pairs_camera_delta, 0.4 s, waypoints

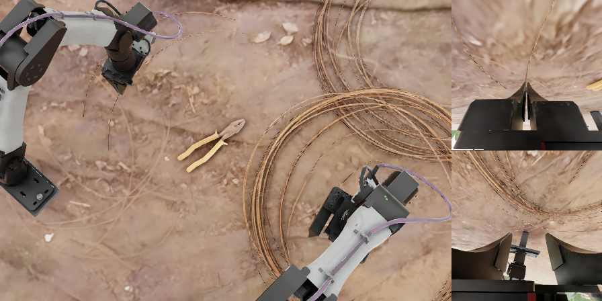R 209 186 1160, -16 21 96, 83 56 2, 69. L -258 -154 1416, -1 29 96, 90 43 -12, 1. Camera 1570, 0 -29 -96

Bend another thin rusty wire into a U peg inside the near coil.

R: position x=-35 y=-4 z=-1 rotation rx=+0.1 ry=-0.8 rz=-3.6 grip=+1 | L: position x=+40 y=+23 z=-96 rotation rx=+0.1 ry=+2.4 rz=+7.9 grip=-1
